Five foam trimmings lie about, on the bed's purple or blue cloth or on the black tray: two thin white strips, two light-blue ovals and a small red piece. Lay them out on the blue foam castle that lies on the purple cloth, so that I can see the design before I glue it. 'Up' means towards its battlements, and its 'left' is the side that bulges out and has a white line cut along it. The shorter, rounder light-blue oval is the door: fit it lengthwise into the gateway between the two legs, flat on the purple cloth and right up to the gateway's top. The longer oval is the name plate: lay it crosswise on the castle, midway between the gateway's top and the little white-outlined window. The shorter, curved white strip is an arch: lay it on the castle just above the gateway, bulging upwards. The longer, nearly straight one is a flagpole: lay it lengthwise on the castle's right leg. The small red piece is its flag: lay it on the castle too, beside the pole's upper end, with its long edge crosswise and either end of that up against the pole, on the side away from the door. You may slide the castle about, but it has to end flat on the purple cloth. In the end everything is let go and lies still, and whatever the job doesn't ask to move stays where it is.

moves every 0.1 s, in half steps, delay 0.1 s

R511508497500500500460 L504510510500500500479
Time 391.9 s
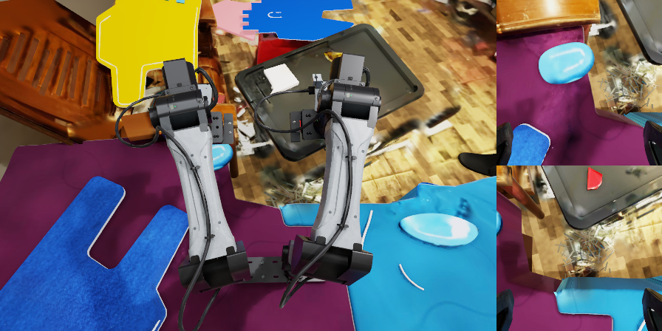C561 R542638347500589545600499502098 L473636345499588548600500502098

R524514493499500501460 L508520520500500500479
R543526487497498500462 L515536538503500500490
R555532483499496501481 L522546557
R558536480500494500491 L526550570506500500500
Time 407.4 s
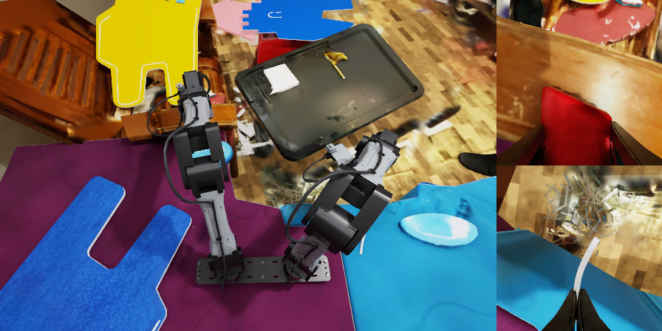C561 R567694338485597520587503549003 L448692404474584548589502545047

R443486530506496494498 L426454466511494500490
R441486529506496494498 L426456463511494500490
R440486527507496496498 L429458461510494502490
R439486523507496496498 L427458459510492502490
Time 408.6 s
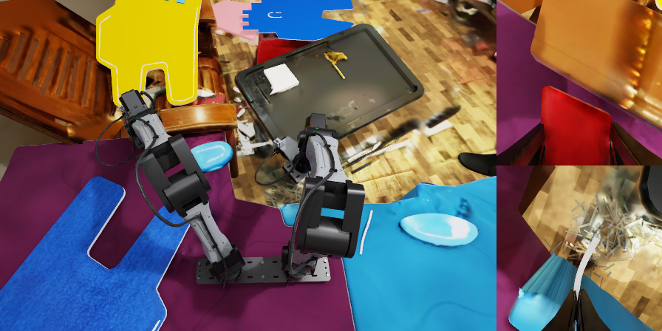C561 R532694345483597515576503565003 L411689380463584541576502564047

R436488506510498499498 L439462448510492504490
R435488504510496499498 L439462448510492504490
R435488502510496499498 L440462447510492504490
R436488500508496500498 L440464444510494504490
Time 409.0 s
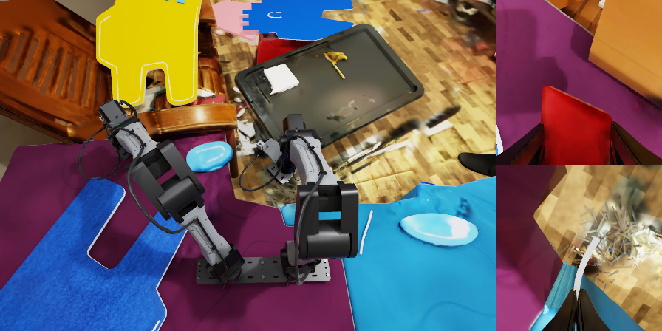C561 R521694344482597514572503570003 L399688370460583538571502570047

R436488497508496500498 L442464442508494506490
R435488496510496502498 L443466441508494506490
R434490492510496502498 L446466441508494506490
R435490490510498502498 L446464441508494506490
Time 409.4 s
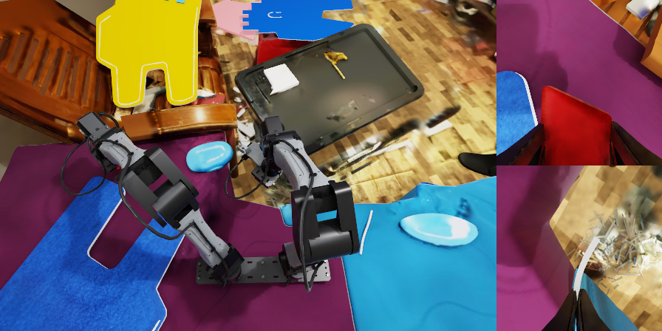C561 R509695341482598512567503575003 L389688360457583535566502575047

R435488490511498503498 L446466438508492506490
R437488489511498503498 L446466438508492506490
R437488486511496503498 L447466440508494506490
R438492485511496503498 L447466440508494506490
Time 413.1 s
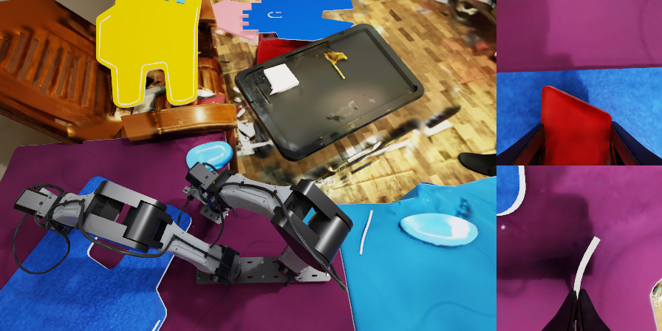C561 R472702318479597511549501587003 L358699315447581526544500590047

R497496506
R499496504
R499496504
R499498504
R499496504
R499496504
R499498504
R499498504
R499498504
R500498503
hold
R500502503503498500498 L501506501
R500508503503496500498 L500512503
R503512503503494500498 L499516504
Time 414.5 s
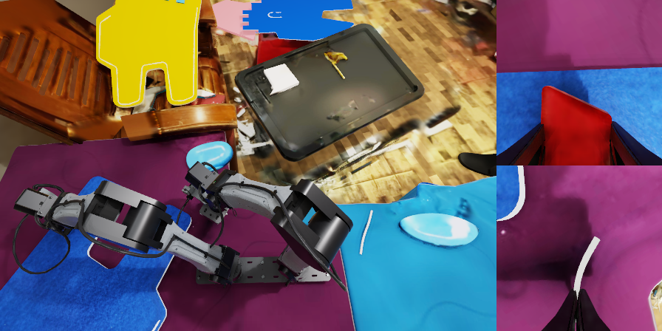C561 R472702319478597512549500587003 L358699315448581526544500590047

R503514503500492500498 L497516506
R503514503500490500498 L497518508
R501516501500488500498 L498520510
R503518500500488500498 L497520511
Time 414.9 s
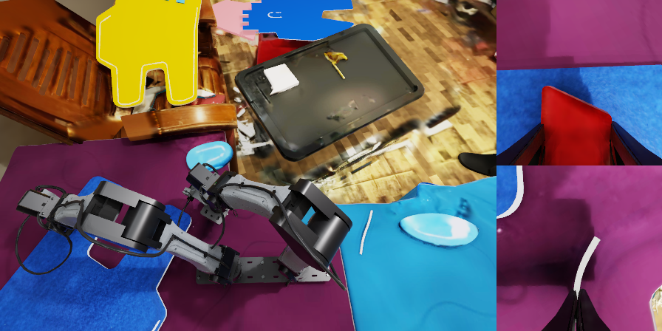C561 R472704319478597512547499588003 L358701316448581526544500590047

R500518500500488500498 L497518508
R499516501500490500498 L497518508
R499516501499492501498 L498518507
R500518500499494501498 L500520508
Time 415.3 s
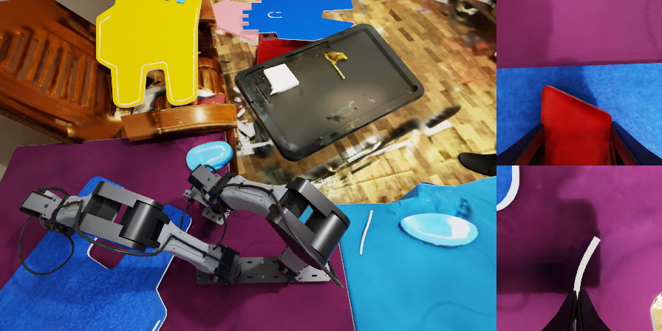C561 R473706319478597512544498590003 L358704316448581526544500590047

R500518500499494501498 L500520508
R499516499 L500520508
R497514500 L498520510
R497514500 L498520510
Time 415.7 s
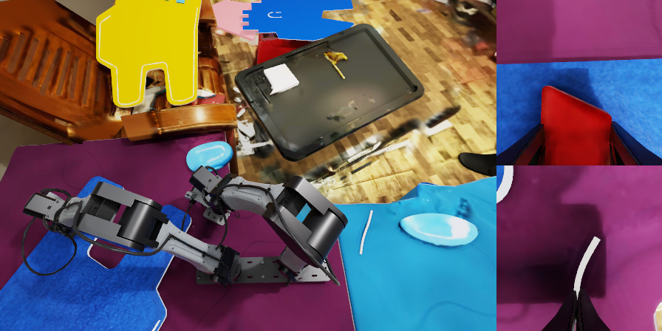C561 R473708319478597512543498590003 L358707316448581526544500590047

R499512499 L498514510
R500514497 L501510510
R501516496 L501506510
R503518494 L501506510
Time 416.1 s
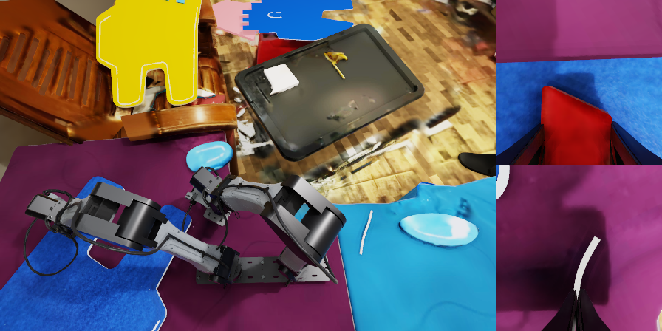C561 R473710319478597512542498591003 L358708316447581526544500590047

R503518494 L501506510
R503518494 L501506510
R500500500500500500498 L500500500
hold
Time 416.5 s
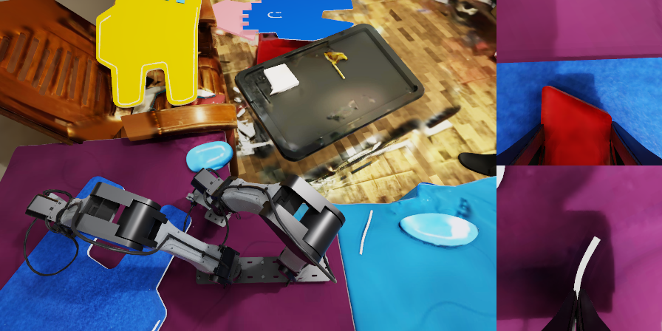C561 R473711319478597512542498591003 L358708316447581526544500590047

R500498500
R501496499
hold
R501496499500500500530 L500500500500500500534
R503496500500500500530 L500500500500500500534
R501498499499500501520 L500500500500500500528
hold
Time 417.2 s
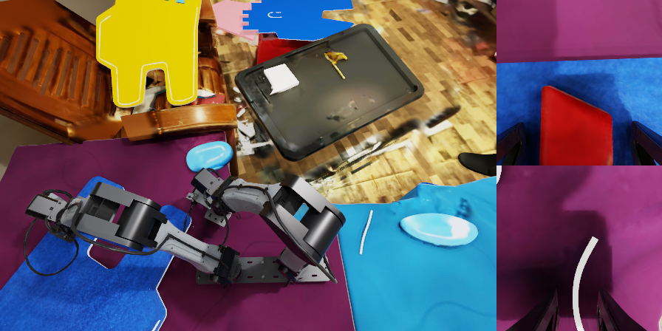C561 R473711319478597513543497590032 L358708316447581526544500590079

R501498496
R500498494
R500498494
R494492500 L491490503
R489486505 L483478505
R484472510 L481452507
R480456514 L484428507
R487444510 L505424511
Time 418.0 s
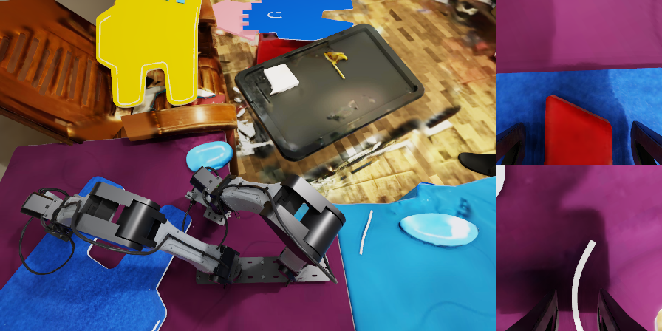C561 R472709320478597514543497590032 L356705316447581526544500590079

R497438503 L525424517
R511438503496504499500 L548432532499500499500
R517436509497508500500 L560438545499502499500
R531450520499516501500 L573456547
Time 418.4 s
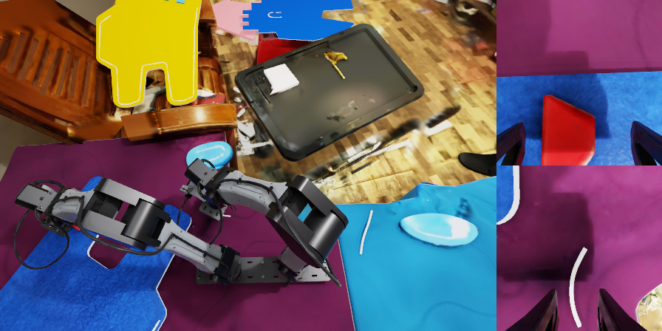C561 R471700323478597514544497590032 L360697321448582526545500589079

R541464528499522501500 L581474541499500496500
R549472533499528501500 L581480533497498494500
R547472538500528503500 L577474531
R547470538500530503500 L576468530499496499500
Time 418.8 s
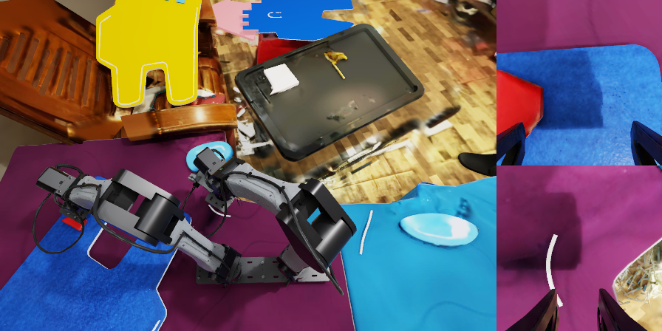C561 R478698327480597515554498584032 L372698327453584526547500588079

R547470538501530504500 L577468528
R547468538503530506500 L577470525499496499500
R547466538504528504500 L579474521
R549464536504528504500 L579476518497494497500
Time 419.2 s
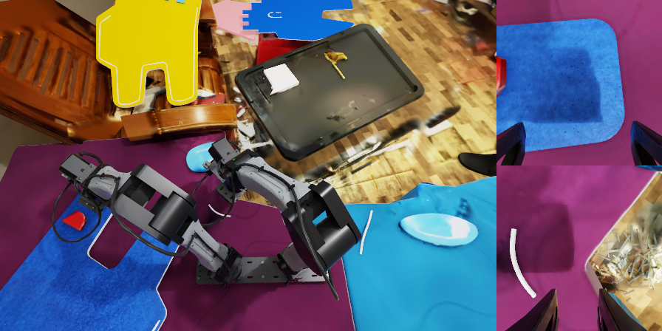C561 R486696333483597518568499574032 L384696333454586525548500588079

R550466535504528504500 L582476516499494496500
R550464535504530504500 L582476513499494496500
R550464532504530504500 L585480507499496496500
R550462532506530503500 L585482504497496497500
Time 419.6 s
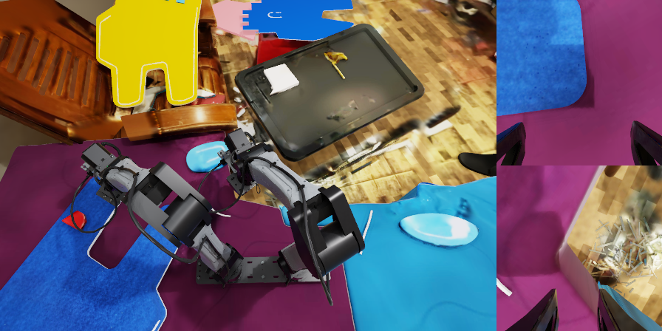C561 R495694338485597521579499562032 L397695338457587524549500587079

R552462531506530503500 L585484502496496496500
R553462529506530503500 L586484500496494496500
R556462529506530503500 L585484496496494496500
R557460528506530503500 L588486490496494496500
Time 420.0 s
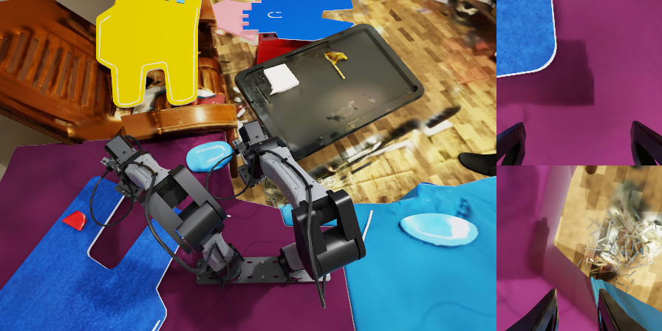C561 R504691343488596523588499548032 L411694340460589523550500587079

R556460526507530502500 L587488486496494496500
R558458525507528502500 L587490483496494496500
R558460522506528500500 L585492479494494494500
R559458524506528500500 L584492475494494494500
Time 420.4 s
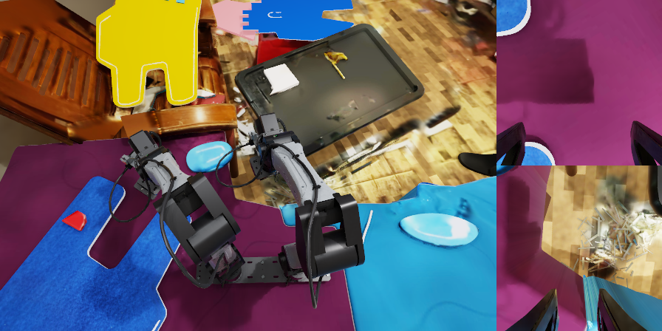C561 R513688346491596526594499533032 L426694341463590522551500586079

R558458522506528500500 L584492472494494494500
R559458521506528500500 L584494466494494494500
R559460521504528501500 L584496463493494493500
R560464519503528500500 L583498459492492494500
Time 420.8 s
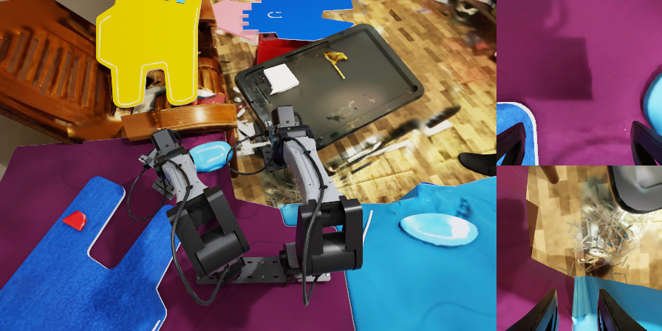C561 R524683350496595529599499516032 L441693339466592521552499585079

R560470519503528500500 L581500455492492494500
R561482517500528500500 L579502449492492494500
R562492515500528500500 L576502446490492493500
R563496514500528500500 L573506443490492493500
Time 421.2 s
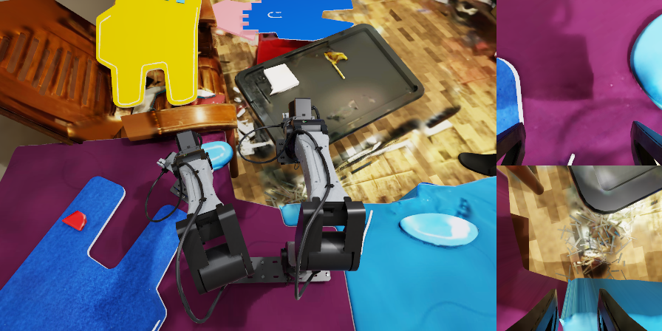C561 R533680353499595531600500503032 L453694336470593520553499585079

R565498515501528499500 L570510440490494493500
R561496517504526499500 L563518436489494494500
R553496518506522497500 L552520439490492496500
R545494518507518499500 L539518448492492497500
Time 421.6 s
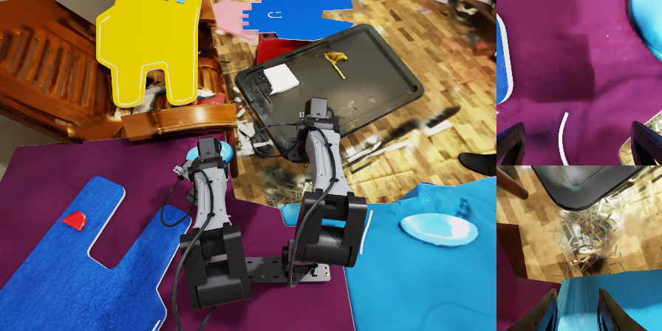C561 R542682353504596529599500488032 L465696330474595518554499584079

R536494518506514497500 L528516454493492498500
R531494515504512499500 L521512461494494500500
R525492515504510499500 L518510464494494500500
R522490515506508497500 L513508468494496500500
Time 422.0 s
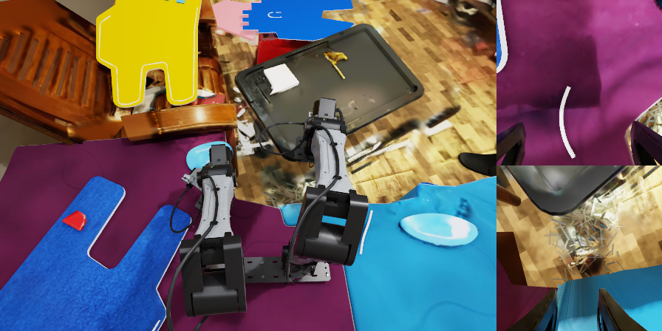C561 R547683354506596529598500481032 L471699325476596515553499585079

R520488514506506497500 L510506470496496501500
R520490514506506497500 L509506469
R521490513504506499500 L509506469494498500500
R521492513504508499500 L508506470
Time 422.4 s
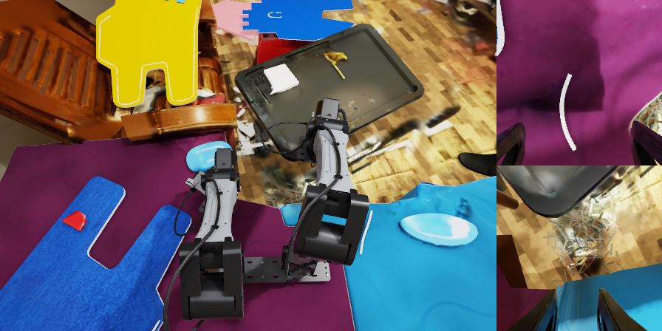C561 R549683354507595529598500478032 L473701323477596515552499585079

R518490513504506499500 L505504473494498500500
R512488513506504497500 L503502477
R510488513506502497500 L500498480
R508488514 L500498483
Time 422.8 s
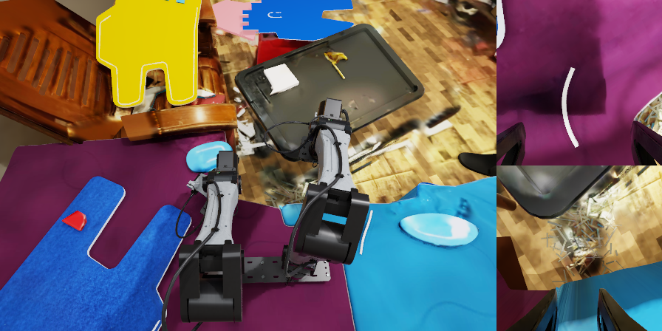C561 R550683354507595529597500476032 L474702322477596515552499586079

R508488511 L500498483
R508488511 L500498483
R508488511 L500498483
R508488511 L500498483
R508490511 L500498483
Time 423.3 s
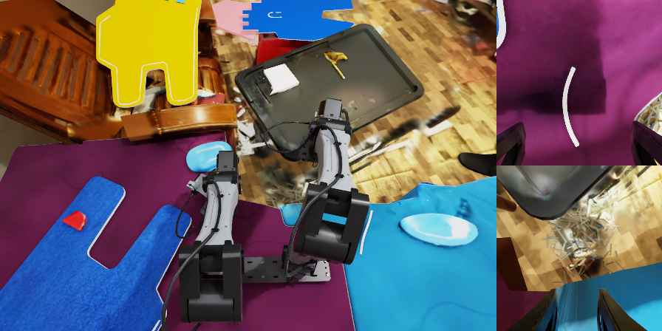C561 R551683354507595529597500476032 L474701321477596514551500586079

R508488511 L500500489
R507490510 L500502492
R507490510 L500502494
R506492509 L499502496
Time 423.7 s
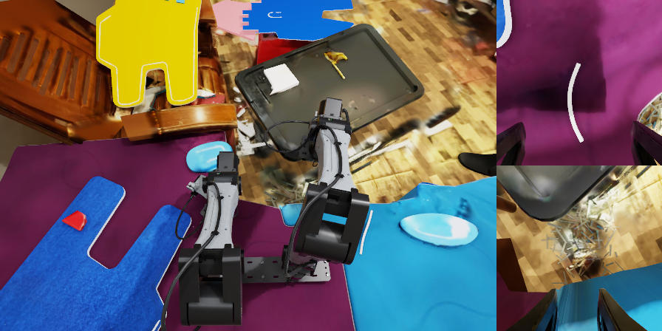C561 R551683354508595530597500476032 L474701320477596513551500586079

R506492509 L499502496
R507492507 L499502496
R506492509 L499502496
R507492507 L499502496
R507492507
R507492507
R506492509
R506492509
R506492509
R506494506
R506494506
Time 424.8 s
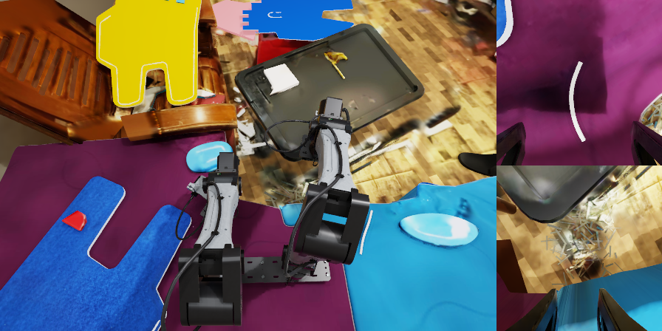C561 R551682355508595531597500476032 L475701320477597513551501586079

R504496504
R503496506
R503496506
R503496506 L497504500501498501460
R503496506 L496510499499498501460
R503496506 L494516497499496501480
R503496506 L493514501
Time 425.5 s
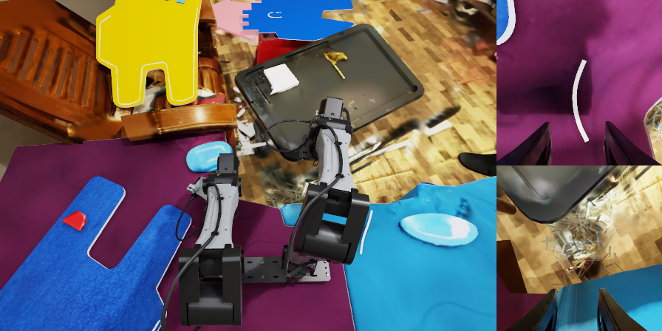C561 R551682355508595531597499476032 L474702319477597512551502586040

R503498503 L491516503
L493514504
L490516504503496500500
L491514506
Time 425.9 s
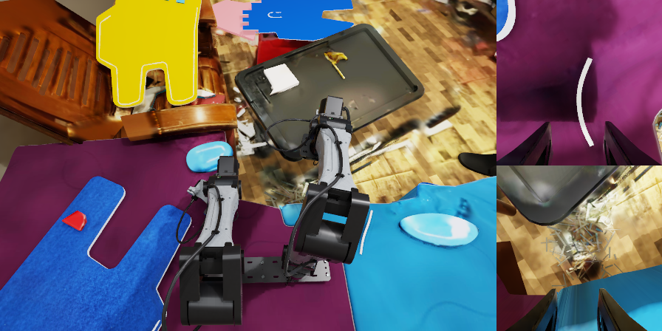C561 R551682355508595531597499476032 L474705318477597511551502586040

L493516507
L494516508
L494518508501498501500
L494516508
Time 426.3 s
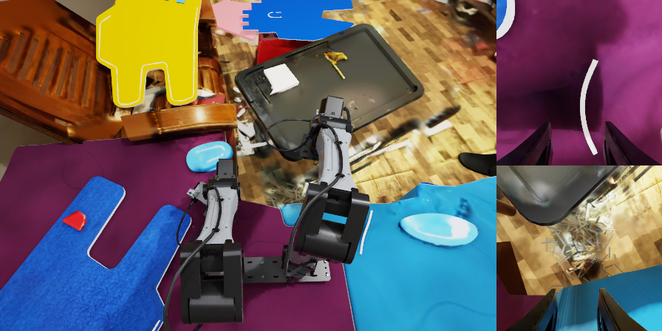C561 R552682355509595531597499476032 L474707317477597511549502587040

L493516510
L493516510
L491518508
L493518507
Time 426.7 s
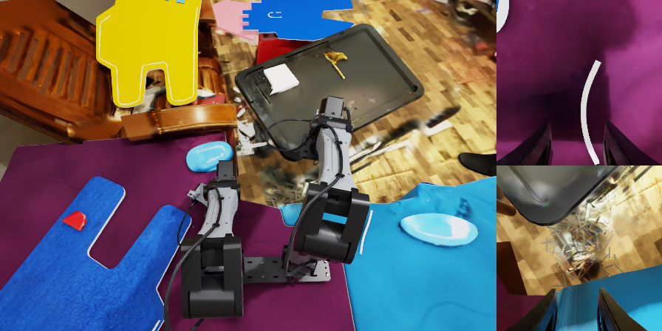C561 R552682355509595531597499476032 L473710317477597510549503587040

L493516507
L496514507
L496514507
L500500500500500500500
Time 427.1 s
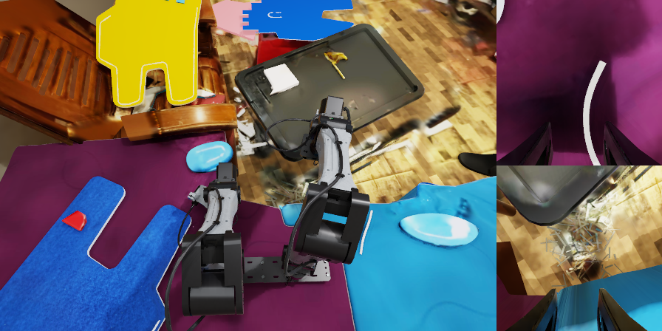C561 R552682355509595531597499476032 L473712317477597510549503587040

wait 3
R500500500500500500509 L499500501500500500460
R500500500500500500509 L500500500500500500460
L500500500500500500484
hold
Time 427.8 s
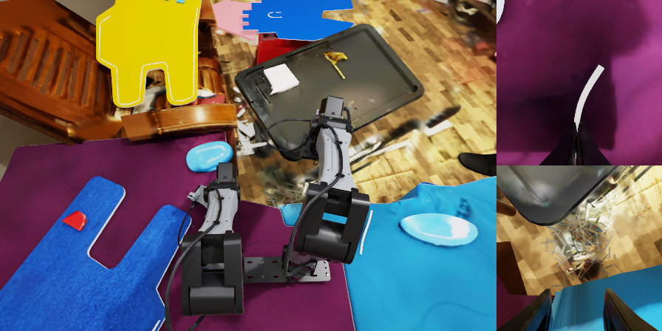C561 R552682355509595531597499476040 L473712317477597510549503587003

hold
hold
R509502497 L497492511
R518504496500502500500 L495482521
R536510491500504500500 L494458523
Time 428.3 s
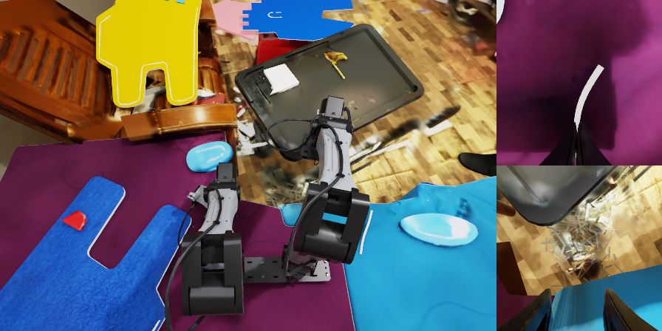C561 R552682355509595531597499475040 L473711317477597510549503587003

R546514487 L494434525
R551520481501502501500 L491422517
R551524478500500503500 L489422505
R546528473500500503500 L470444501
